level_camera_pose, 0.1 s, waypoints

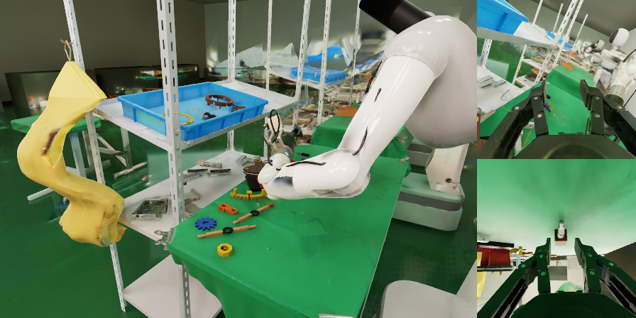R 427 497 1125, -51 65 -56, 74 -1 -68, 36. L 204 290 1099, 26 -11 96, 85 -44 -28, 50. Camera 551, 0 35 94, 100 0 0
R607624531449565444574499432036 L551572525526489596585456472050

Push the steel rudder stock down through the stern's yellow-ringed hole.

R607624531449565444573499432034 L548567527520482596582449474051
